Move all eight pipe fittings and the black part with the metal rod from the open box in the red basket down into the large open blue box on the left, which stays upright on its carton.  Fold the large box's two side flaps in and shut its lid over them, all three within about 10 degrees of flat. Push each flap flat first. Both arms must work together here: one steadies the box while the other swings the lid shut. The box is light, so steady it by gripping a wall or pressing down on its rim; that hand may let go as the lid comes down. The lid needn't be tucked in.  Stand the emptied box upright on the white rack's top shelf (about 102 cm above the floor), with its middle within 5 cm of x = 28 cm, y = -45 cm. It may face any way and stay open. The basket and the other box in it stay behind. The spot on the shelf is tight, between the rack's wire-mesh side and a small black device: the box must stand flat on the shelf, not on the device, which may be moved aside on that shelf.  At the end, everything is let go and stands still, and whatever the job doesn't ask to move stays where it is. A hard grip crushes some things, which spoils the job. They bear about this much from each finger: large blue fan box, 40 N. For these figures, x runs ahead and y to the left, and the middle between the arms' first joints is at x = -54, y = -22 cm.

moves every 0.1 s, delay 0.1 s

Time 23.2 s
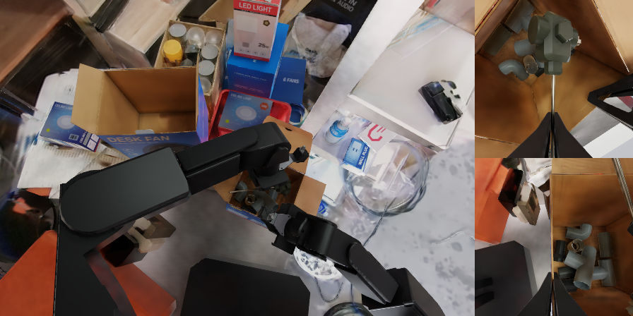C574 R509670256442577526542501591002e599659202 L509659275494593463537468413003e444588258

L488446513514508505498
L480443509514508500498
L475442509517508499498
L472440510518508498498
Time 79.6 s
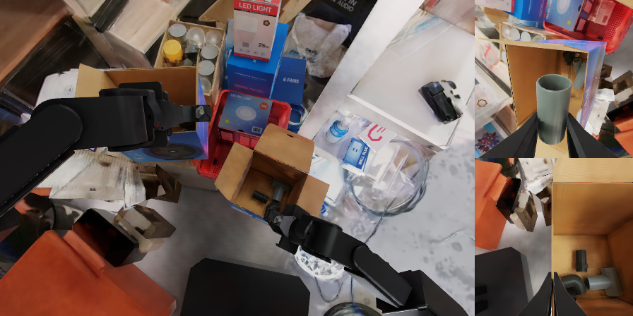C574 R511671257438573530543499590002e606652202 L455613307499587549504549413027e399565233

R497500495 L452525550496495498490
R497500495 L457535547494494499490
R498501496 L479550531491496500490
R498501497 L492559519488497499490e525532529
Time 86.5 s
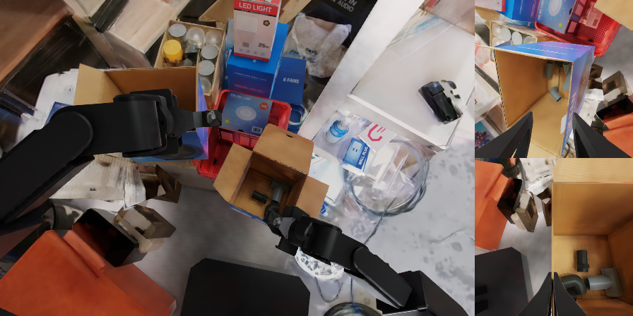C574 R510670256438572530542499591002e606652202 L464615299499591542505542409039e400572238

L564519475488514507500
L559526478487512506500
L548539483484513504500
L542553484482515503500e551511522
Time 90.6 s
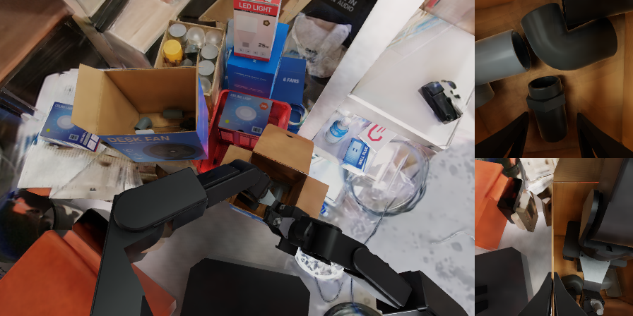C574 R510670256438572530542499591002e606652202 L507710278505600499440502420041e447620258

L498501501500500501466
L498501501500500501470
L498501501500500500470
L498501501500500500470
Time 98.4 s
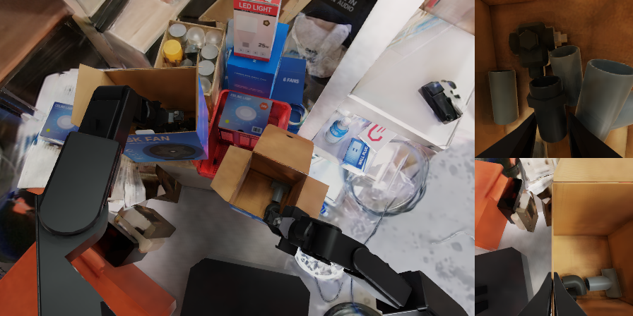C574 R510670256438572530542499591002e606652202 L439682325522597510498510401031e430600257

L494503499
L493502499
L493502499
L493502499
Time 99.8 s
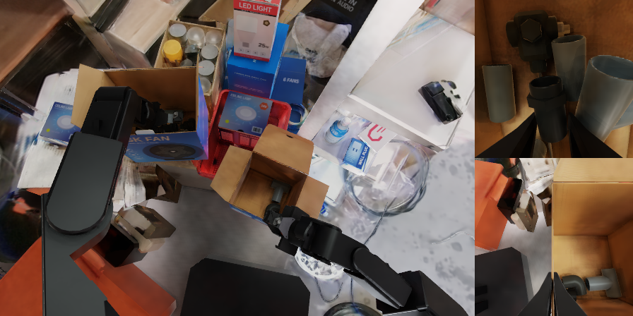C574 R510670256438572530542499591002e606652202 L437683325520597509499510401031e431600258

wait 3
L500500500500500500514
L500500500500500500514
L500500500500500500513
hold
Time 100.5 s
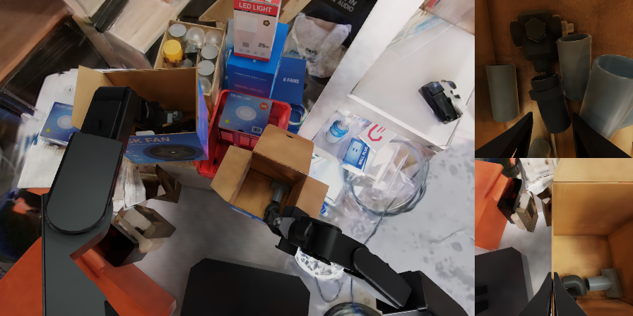C574 R510670256438572530542499591002e606652202 L437683325520597510499510401040e431601258

hold
hold
hold
L501496499
L500491500500499501500
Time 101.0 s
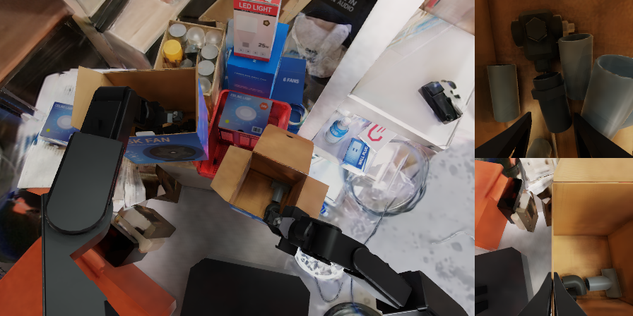C574 R510670256438572530542499591002e606652202 L437683325520597510499510401042e430600257

L501476501502498502500
L503462503504498502500
L501446505505498501500
L503438509507497502500
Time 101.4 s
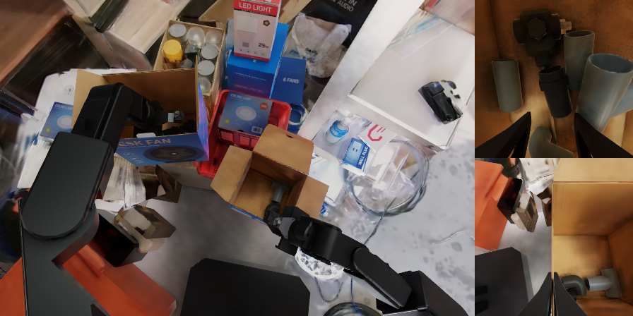C574 R510670256438572530542499591002e606652202 L436675323512599510502510401043e424594255

L503430512512498505500
L501426512516500507500
L501422506517501505500e464466476
L505422503516501503500e467471475
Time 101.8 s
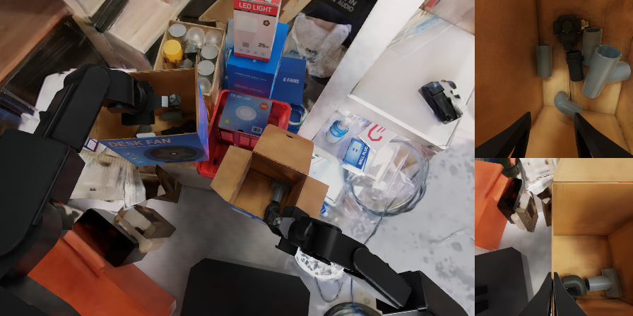C574 R510670256438572530542499591002e606652202 L435653327500597524503524403043e415582250

L510423497516501499500
L509421495517501498500
L520432478514502498500
L530444466510501498500
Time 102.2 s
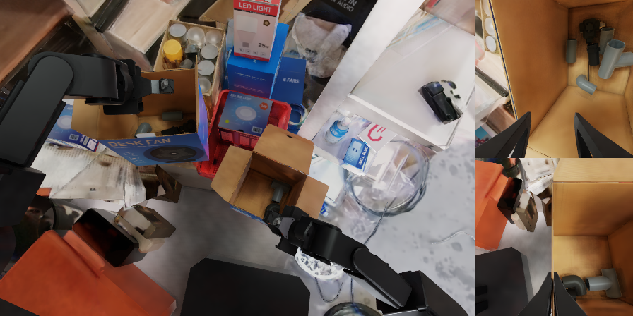C574 R510670256438572530542499591002e606652202 L437627325496591542503542409043e404573241

L544463454506505499500
L550470452505504499500e487491485
L553481454502511500500e497492494
L557486458499518500500
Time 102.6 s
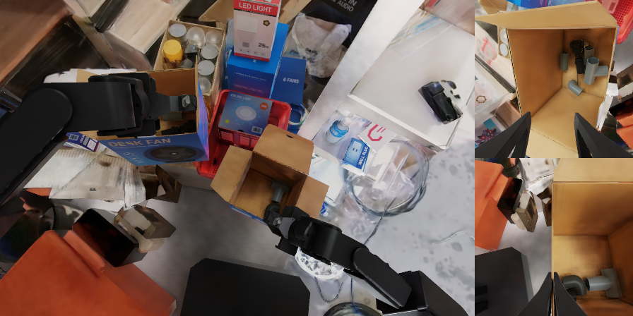C574 R510670256438572530542499591002e606652202 L455616306499588547499547412043e400567235

L559493468495527503500
L567497474493538504500
L568501482491538503500
L561506489491534503500
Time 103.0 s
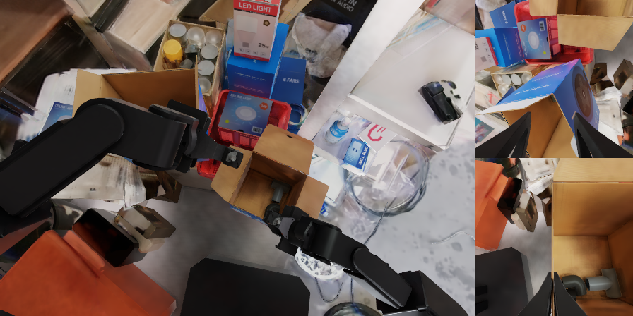C574 R510670256438572530542499591002e606652202 L476617293511593534458536417043e408566239

L552510493492528503500
L548508493492525502500
L537506495494519500500
L531506498495514499500
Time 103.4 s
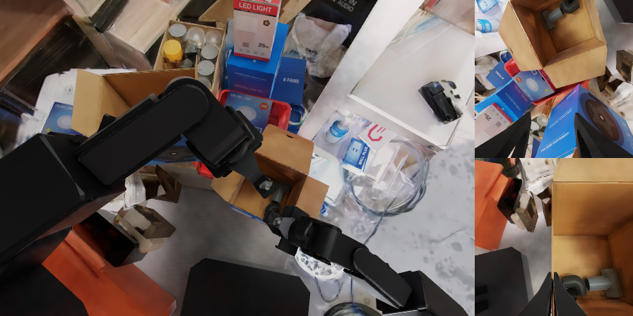C574 R510670256438572530542499591002e606652202 L497624287514598514421520443043e427570250

L521505499496512497500
L517498497498511496500
L514494495500511496500
L516493492500512495500
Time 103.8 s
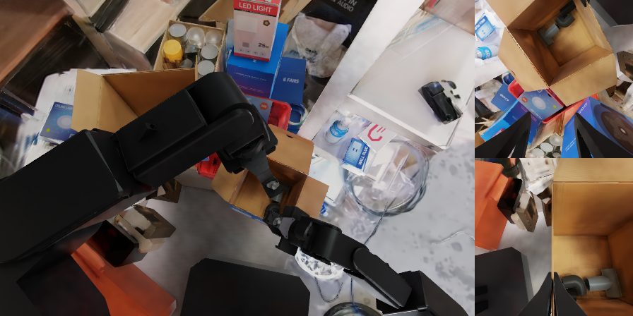C574 R510670256438572530542499591002e606652202 L501630288517598506414518452043e433572253

L517497493500513494500
L517503490498514494500
L515511490498516496505e508479493
L510512495500517498505e510476492
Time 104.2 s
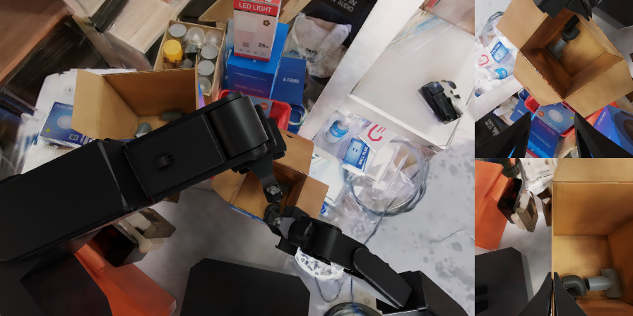C574 R510670256438572530542499591002e606652202 L508631285526596499408525468044e434572253

L509511498500522497505
L514516495498526493500
L513526493497527494505
L515529493496529493500
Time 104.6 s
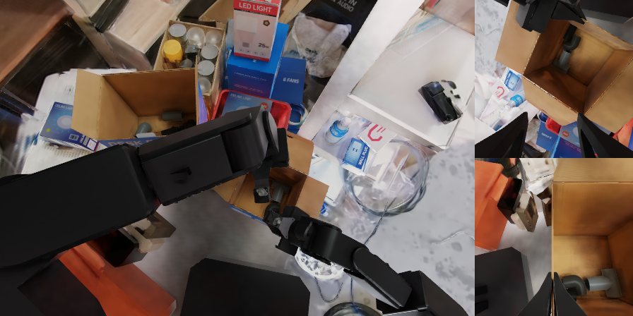C574 R510670256438572530542499591002e606652202 L512638284531594487405532501050e438569252

L513532494495527494500
L512529498496525494500
L509536501498515494500
L509547503499504494500
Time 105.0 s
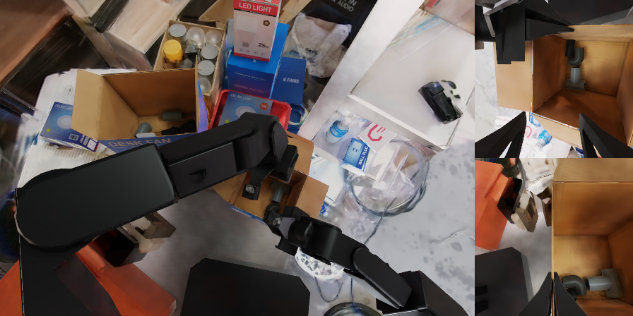C574 R510670256438572530542499591002e606652202 L519652280532589468417543537052e442580256

L504549500499500496500
L502542500500498498500
L503523502
L503513503502499499500
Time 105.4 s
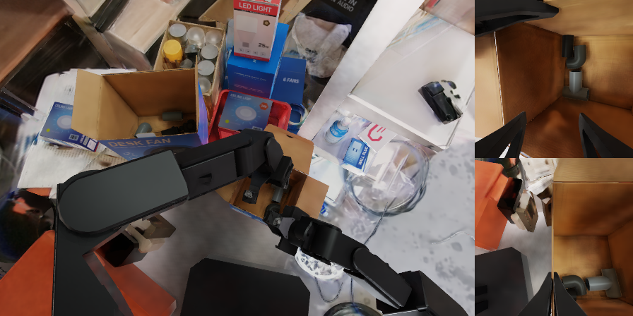C574 R510670256438572530542499591002e606652202 L519669279535588467418546535052e443590259

L503504504
L501499502
L501497503
L501497502
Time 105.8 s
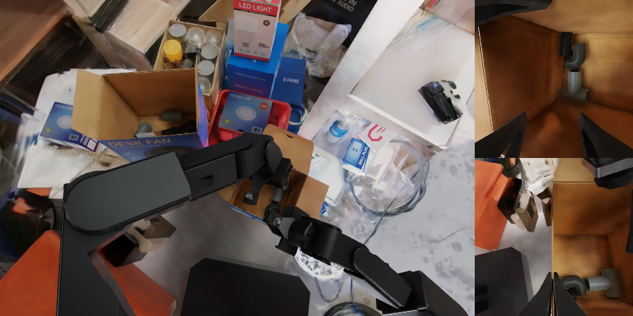C574 R510670256438572530542499591002e606652202 L520672279536588468418546535052e444593259

L501497503
L501497502
L501498503
L501498502
L500498502
L500498502
L500499501
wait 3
L502505500500501500506
L504511499500502500506
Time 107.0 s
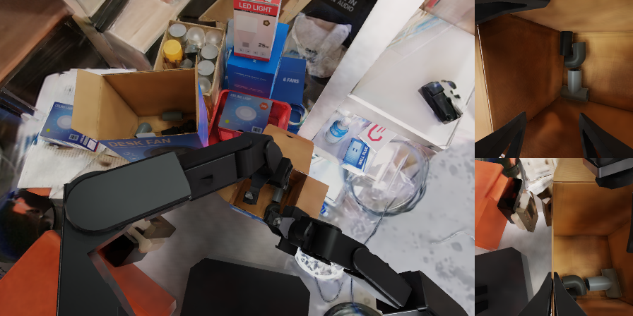C574 R510670256438572530542499591002e606652202 L520672280536588469419546536055e445593259

L505527498501501501500
L504542496502499502500
L502552493501498503500
L502552493502498504500
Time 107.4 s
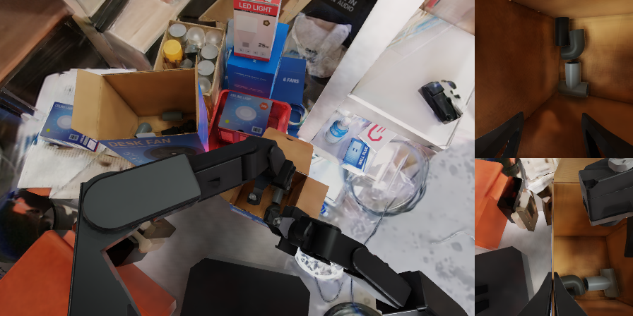C574 R510671256438573529542500591002e606652202 L523680281535590473419543539058e448597260

L502550495504499506500
L502549495504500508500
L502537495504500513500
L500527494505499517500
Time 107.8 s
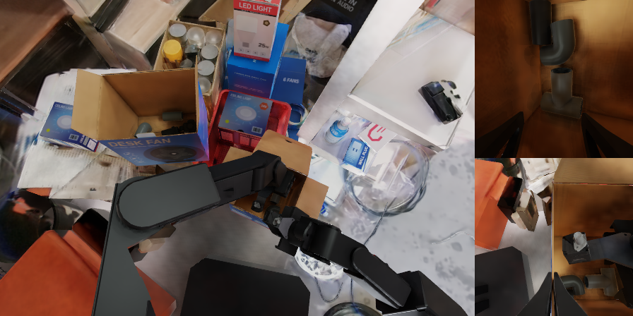C574 R511671256438573530543500590003e606652202 L524696281528594481415533541058e456606260

R499499498 L498532490503500515500e524520496
R498501498 L500500500500500500500
R497501498 L500500500500500500500
R498500499 L496494506
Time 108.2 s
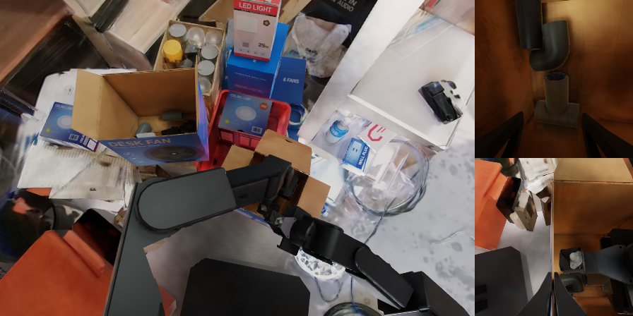C574 R511670256438573530542499591002e606652201 L525699280515598486413520545058e462606259

R498500499 L495497505
R498500499 L496497505
R498500499 L496497505
R498500499 L496497505
R498500499 L496497505
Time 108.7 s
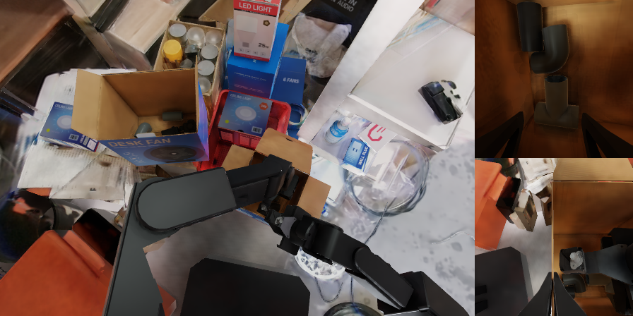C574 R511670256438573530543499590002e606652201 L524699281515598487413519545058e462606259

L497497504
L497498504
L497498504
L496500504500498499500
L494502505499498499500
L492506505499497499500
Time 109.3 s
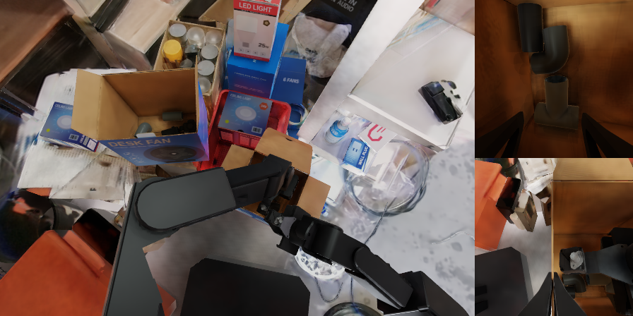C574 R511670256438573530543499590002e606652201 L524698280515598486413520545058e461606259

L491510505499496500500
L491514505499496501500
L491516506500495502500e495518500
L492514505500496502500e494517500
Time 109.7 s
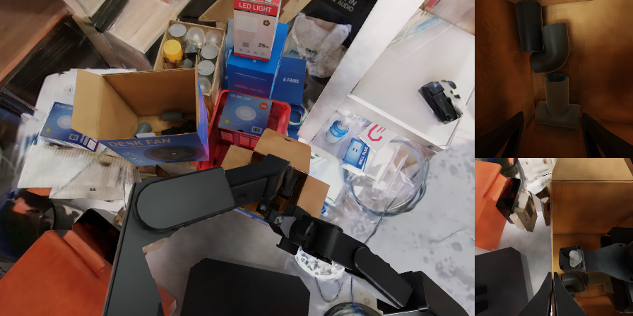C574 R511670256438573530543499590003e606652201 L523700281513598487412518545058e461607259

R499499498 L496513502499496500500
R499499498 L494516502500496502500
R499499498 L494516502500496502500
R499499498 L495517501500497503500
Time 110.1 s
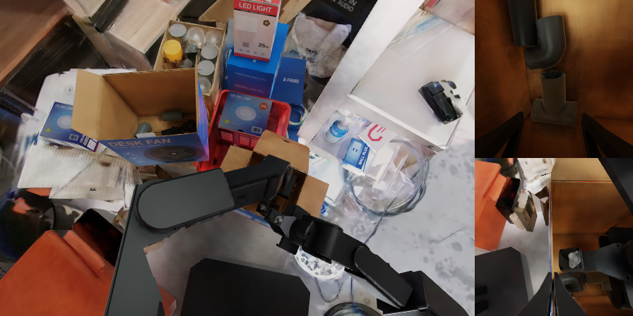C574 R511671257438573530543499590003e606652202 L523701282514598488412518543058e461609259

R499499497 L495520500500497504500
R498499497 L495522499500497504500
R498499496 L493524498499498505500
R498499495 L500500500500500500500
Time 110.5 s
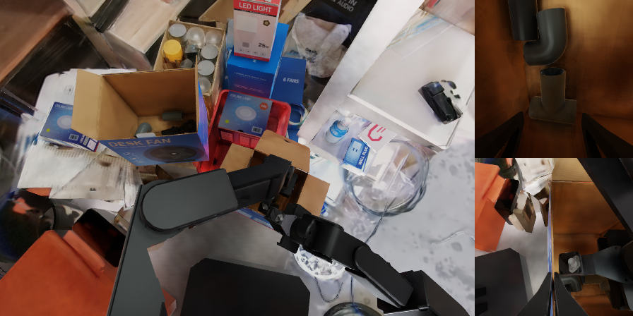C574 R512670258438572531544499590003e606652202 L524702283511599490411515542058e462609259

R497500495 L500500500500500500500
R497500494 L501501498
R497500495 L501503498
R498500495 L501503498
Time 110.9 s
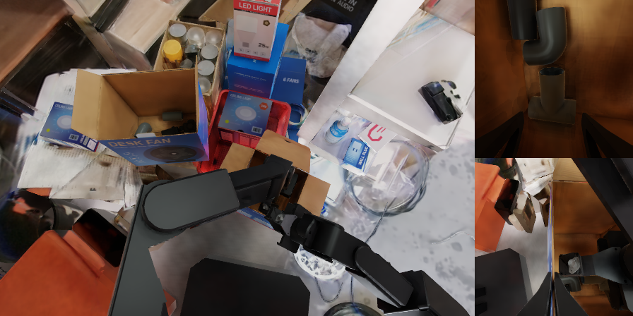C574 R511670258438572531544499590003e606652202 L524702283511599490411514542058e463609259

R498500495 L501499497499500499500
R497500495 L501495497498500498500
R498500495 L500490495498500495500
R498500496 L498487495499499493500
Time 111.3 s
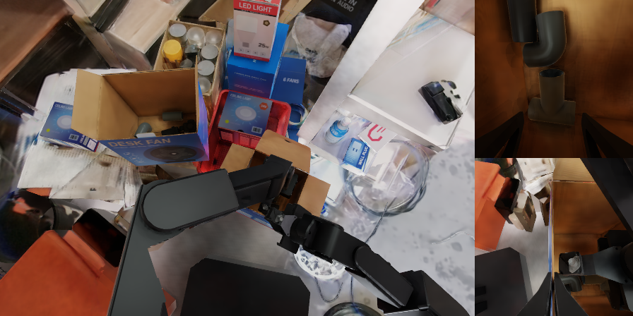C574 R511670257438573531543499590003e606652202 L524701282512599489411516542058e462609259

R499500498 L497488495499499493500
L499491495499500494500
R502502502 L502494495499500496500
R503502502 L503496495
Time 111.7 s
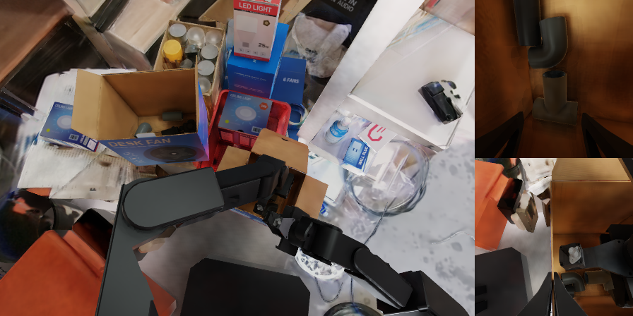C574 R510670256437572530541499591002e606652202 L522698282519598489411521541058e456607260

R503501502 L505498494
R503501502 L505498494
R503501502 L505499494
R502501502 L503499496
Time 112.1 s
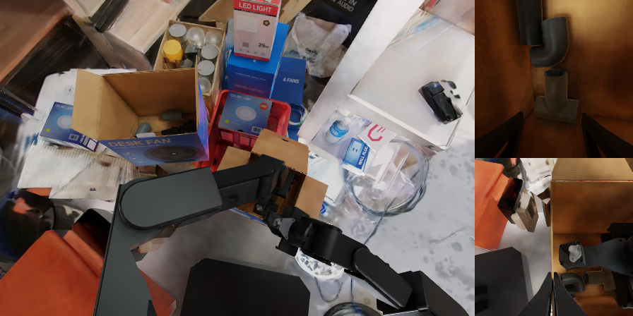C574 R510670255437572529541499591002e606652202 L522697281520597489412523541058e455607260

R502501502 L501500498
R502501502
R501501501
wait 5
L498503499
L496505498
L496505498
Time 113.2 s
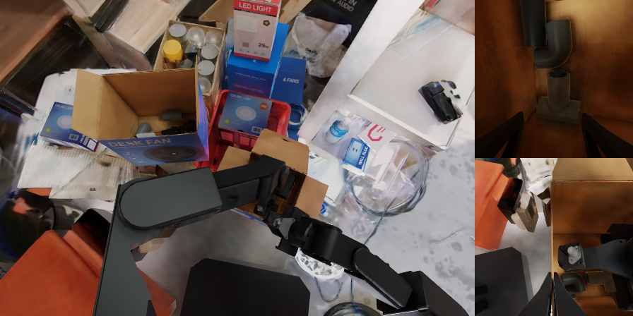C574 R510670255437572529541499591002e606652202 L523697281521597489412523541058e455607260

L497507498500500502500
L498510498
L499513497
L499512497
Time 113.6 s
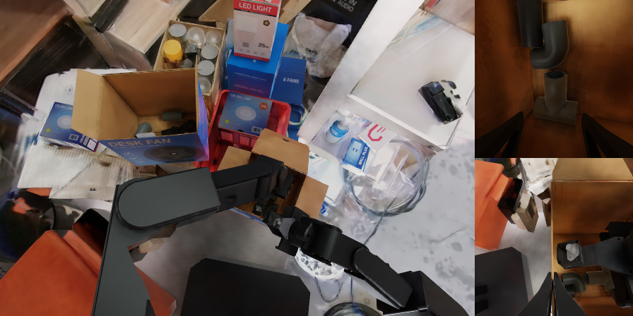C574 R510670255437572529541499591002e606652202 L522697281521597489412523541058e454607260

L498512500501500503500
L498512501501500503500
L499514499501501503500
L500515497501501504500
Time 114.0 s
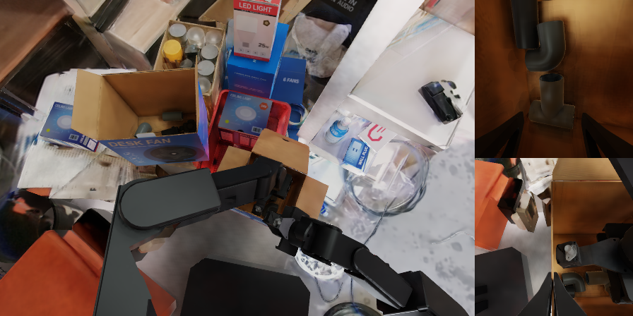C574 R510670255437572529541499591002e606652202 L521700281520597489411522540058e454609260

L500515497500501504500
L501514497500501504500
L500512498501500504500
L500512497501501504500
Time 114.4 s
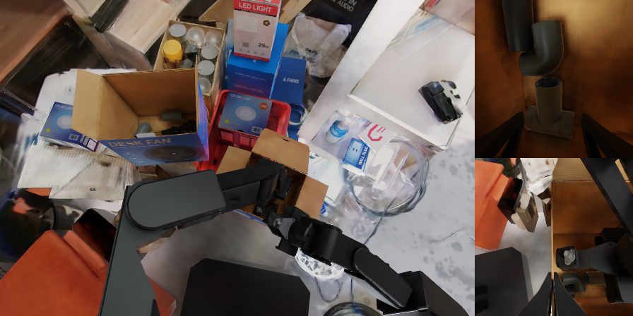C574 R510670255437572529541499591002e606652202 L521703281516598490410519540058e457610259

L501513497501501504500
L500515497500501505500
L500515497500501505500
L500514498501500505500
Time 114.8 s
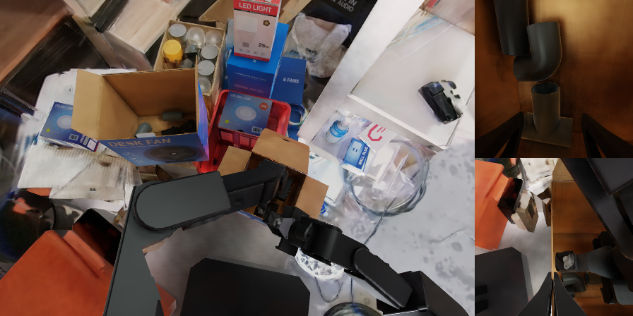C574 R510670255437572529541499591002e606652202 L521705281513599490410516541058e459612259

L500512498501500504500e507511498
L500509497501501503460e504510498
L503506496499500500460
L501504498500500501460
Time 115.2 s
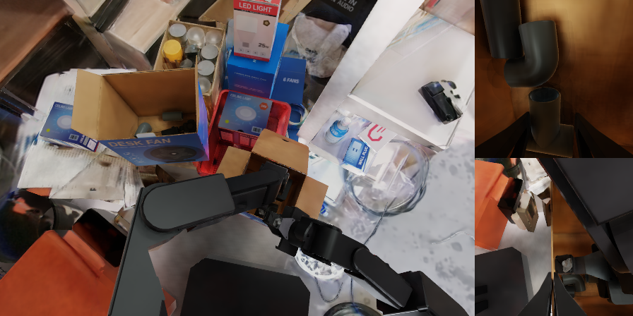C574 R510670255437572529541499591002e606652202 L521708280509599491409512541036e461614259

L501504499500500501472
L501503498500501500472
L501503499500501500472
L501503498
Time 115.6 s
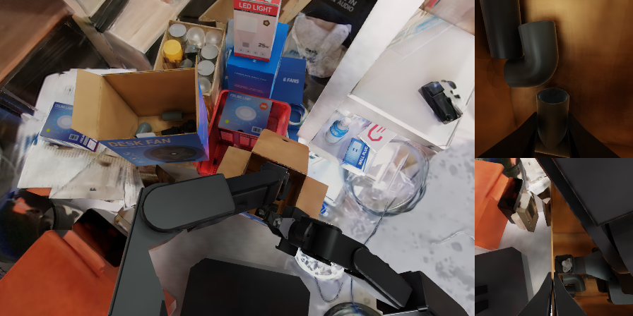C574 R510670255438572529542499591002e606652202 L521708280509599491409512541029e461614259

L501503499
hold
hold
hold
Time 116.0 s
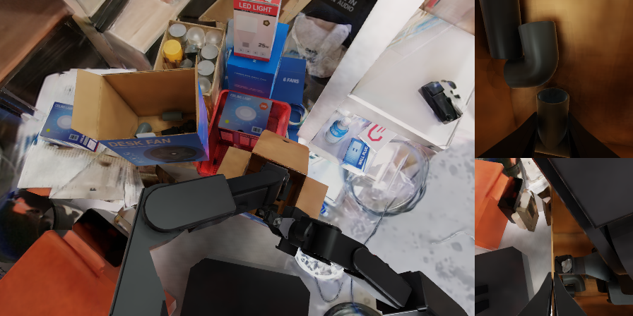C574 R510671255438573529542500591002e606652201 L521709280509599491410512541029e461614259

hold
L499495500499500498490
L499490500498500496490
L498475501495499491490
L495462503493498486490
L492448508494498486490
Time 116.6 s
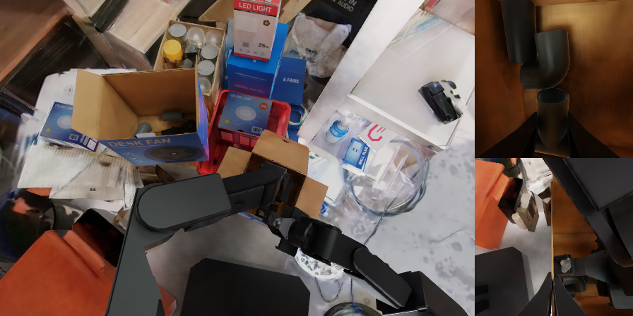C574 R510670255437572529541500591002e606652201 L522704278519597484412524540029e455612259

L493439509495499488490
L497435507495500491490
L498436504495501493490
L497438505497501495490
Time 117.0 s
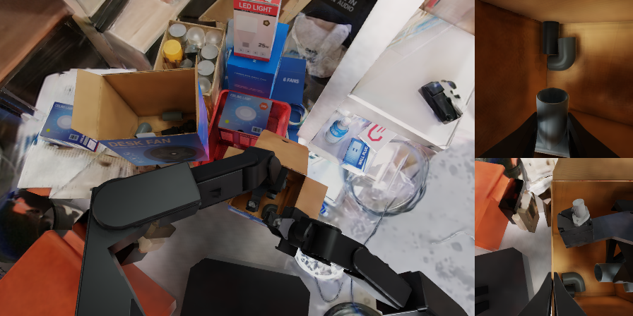C574 R510670255437572529541500591002e606652201 L519686279529592475414537536029e445605260

L496438506499501496490
L497437506501502497490
L497437504502502498490
L495441504503497500490
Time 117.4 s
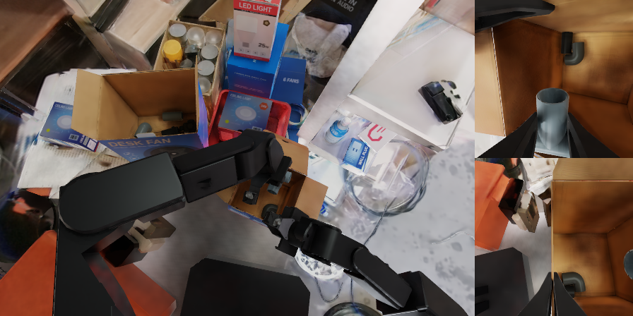C574 R510670255437572529541500591002e606652201 L518662280531590471416541536029e440591258

L492444505503493501490
L489451505504483503490
L486457506506473505490
L484458503506472506490
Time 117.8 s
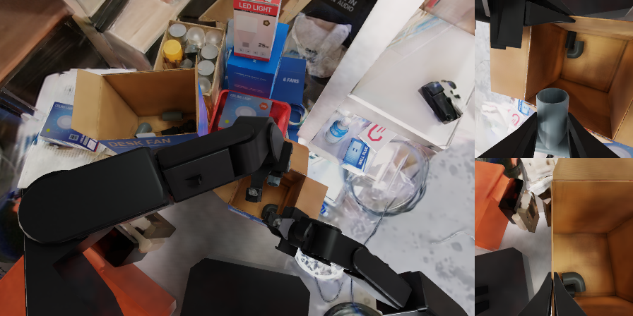C574 R510670255437572529541500591002e606652201 L515648282531593480408535518029e437581256

L485456503506472506490
L487459505506475504490
L489463505505478503490
L491471503503482502490
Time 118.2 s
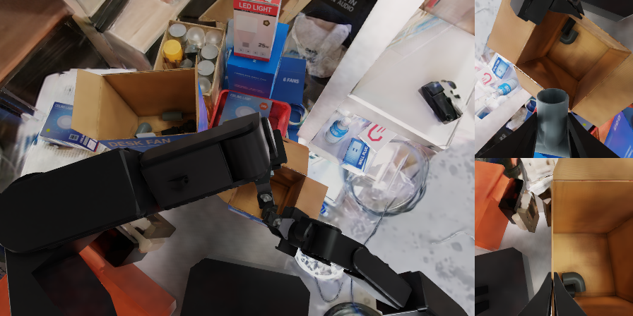C574 R510670255437572529541500591002e606652201 L506633285523597502406522476029e434576254

L494479503502484500490
L490483509504485503490
L484478517506484504490e500461485
L485480512504485503490
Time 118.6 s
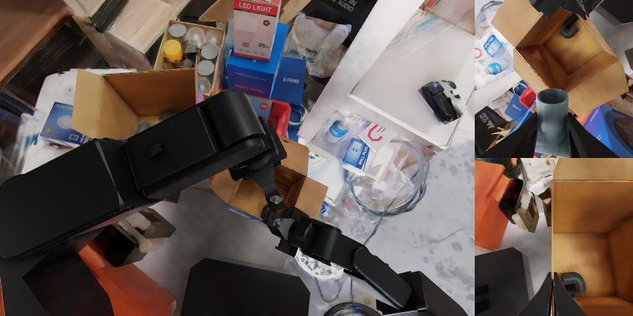C574 R510670255437572529541500591002e606652201 L506629283522598505411522460029e433572253

L479485513506485506490
L478483511505483502490
L471480513507481501490e491458473
R501491502497500502499 L457477515509475498490e475462469
